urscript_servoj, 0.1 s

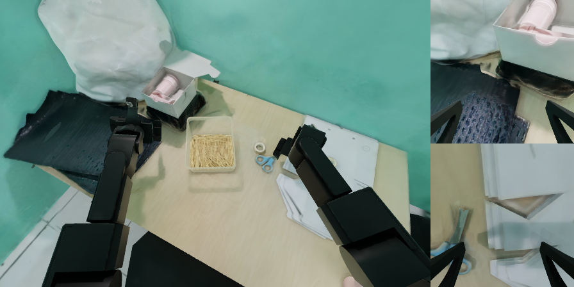R joints -14 13 22 -77 -18 -50 84, 491 -244 31, 0 -6 -100, -53 -84 5, 91. L joints 5 -8 0 86 0 0 -34, 601 270 123, 84 9 -54, 1 -99 -15, 99. Torso joints 220. Base. Camera 218 27 645, 50 0 -87, 0 -100 0
servoj([-0.2375, 0.2237, 0.3775, -1.3413, -0.3067, -0.8715, 1.4717]) # right
rq_move(22) # right
servoj([0.0809, -0.1450, -0.0010, 1.5000, -0.0070, -0.0004, -0.5850]) # left
rq_move(2) # left
set_torso([0.220])
set_base([0.000, 0.000, 0.0000])

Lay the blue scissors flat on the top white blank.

servoj([-0.2589, 0.2077, 0.4705, -1.3413, -0.3384, -0.9508, 1.4601]) # right
rq_move(19) # right
set_base([0.000, 0.000, -0.0006])
